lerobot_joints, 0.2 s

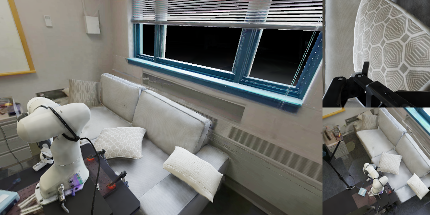R joints 96 96 -6 -70 -61 101 73, 233 427 107, 92 -33 -20, -19 7 -98, 86. Camera -98 -675 1058, 65 62 -44, 71 -70 5
{"j1.pos": 95.6, "j2.pos": 95.9, "j3.pos": -6.0, "j4.pos": -70.0, "j5.pos": -60.8, "j6.pos": 100.8, "j7.pos": 73.4, "grip.pos": 99}

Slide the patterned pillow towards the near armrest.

{"j1.pos": 95.5, "j2.pos": 95.9, "j3.pos": -5.9, "j4.pos": -70.0, "j5.pos": -60.7, "j6.pos": 101.4, "j7.pos": 73.4, "grip.pos": 100}
